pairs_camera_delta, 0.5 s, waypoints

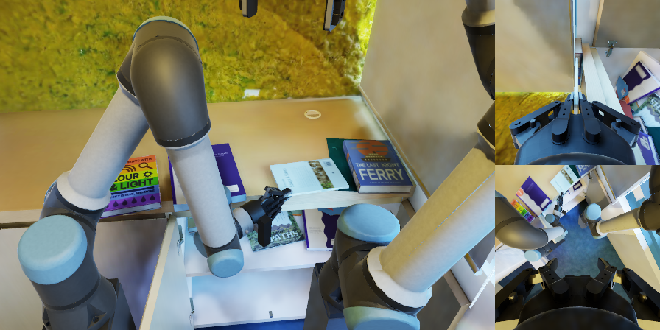R 43 -156 398, 0 79 61, 87 30 -39, 85. L 112 87 1111, 76 -39 51, 0 79 61, 8. Camera 1183, 0 -79 -61

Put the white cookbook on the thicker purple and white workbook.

R: position x=+0 y=+0 z=+0 | L: position x=-4 y=-6 z=-5 rotation rx=+0.3 ry=-1.6 rz=-1.3 grip=-8
